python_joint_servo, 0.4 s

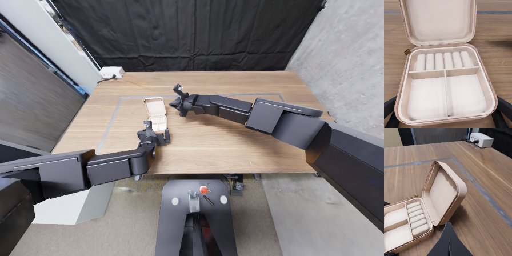R joints -52 14 81 -73 -52 11 9, 591 132 94, 31 88 -36, 95 -33 1, 0. L joints 27 -43 -82 112 78 69 20, 494 209 12, 89 2 -45, 3 -100 0, 98. Torso joints 15. Base. Camera 220 26 508, 50 0 -87, 0 -100 0
right.servo_j([-0.907, 0.250, 1.410, -1.272, -0.902, 0.199, 0.159])
right.gripper.move(0.000)
left.servo_j([0.471, -0.746, -1.440, 1.949, 1.366, 1.202, 0.351])
left.gripper.move(0.098)
torso.move(0.015)
base.move(0.000, 0.000, 0.000)

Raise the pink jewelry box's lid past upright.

right.servo_j([-0.877, 0.361, 1.354, -1.401, -0.900, 0.215, 0.202])
left.servo_j([0.470, -0.745, -1.447, 1.972, 1.366, 1.234, 0.341])
left.gripper.move(0.100)
base.move(0.000, 0.000, -0.002)
